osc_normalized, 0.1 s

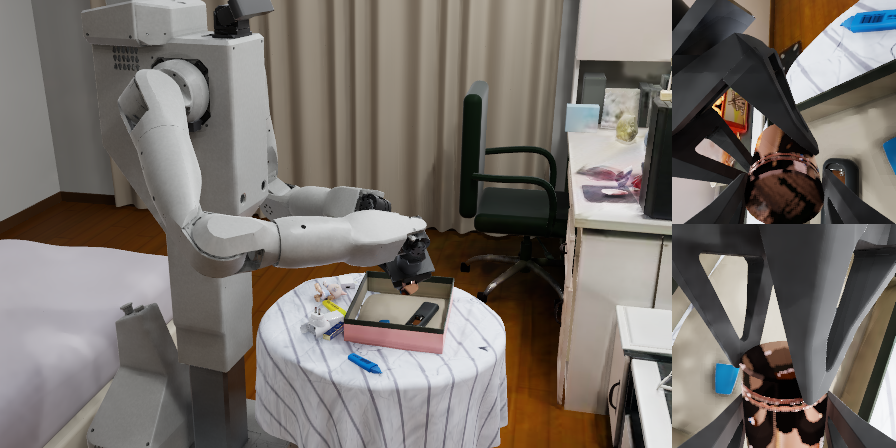R 559 -35 134, -20 57 -80, 83 53 17, 46. L 536 -14 151, 54 -69 -49, -70 -4 -71, 45. Camera 981 -1647 888, -33 88 -34, 94 35 0

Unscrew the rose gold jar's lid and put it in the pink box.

[-0.011, -0.005, -0.011, 0.000, 0.000, 0.000, 0.97, -0.029, 0.044, 0.016, 0.014, 0.001, 0.000, 1.00]
